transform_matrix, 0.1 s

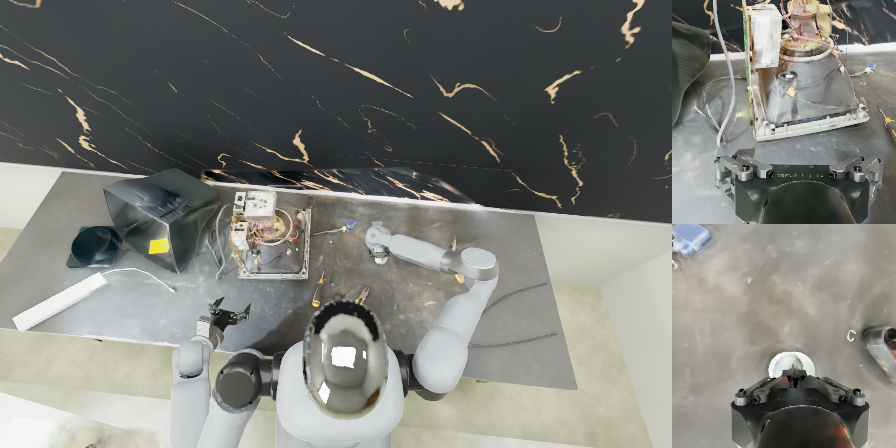R 524 -221 26, 20 -22 -96, -5 -98 21, 1. L 296 353 160, 78 -20 -60, -25 -97 -1, 102. Camera -88 29 1347, 51 -3 -86, -3 -100 2
right matrix: 0.979 -0.051 0.197 0.524 -0.007 -0.976 -0.219 -0.221 0.203 0.213 -0.956 0.026; gripper: 0.001
left matrix: 0.576 -0.251 0.778 0.296 -0.154 -0.968 -0.198 0.353 0.803 -0.006 -0.596 0.160; gripper: 0.102

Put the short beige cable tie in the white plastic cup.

right matrix: 0.978 -0.044 0.202 0.526 0.003 -0.974 -0.227 -0.223 0.206 0.222 -0.953 0.028; gripper: 0.016
